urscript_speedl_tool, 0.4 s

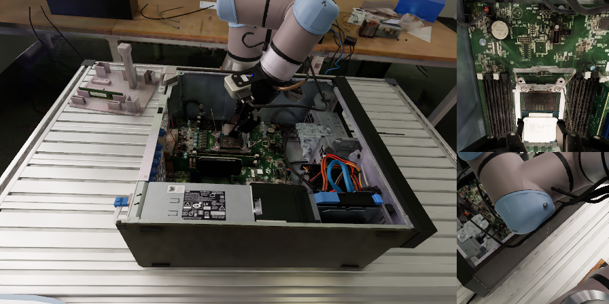R 49 432 489, -40 92 0, 1 0 -100, 42. Camera 504, 6 73 68, 100 -8 0

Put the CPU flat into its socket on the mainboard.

speedl(in_tool([0.020, 0.003, 0.046, -0.01, 0.00, -0.02]), a=5)
rq_move(161)
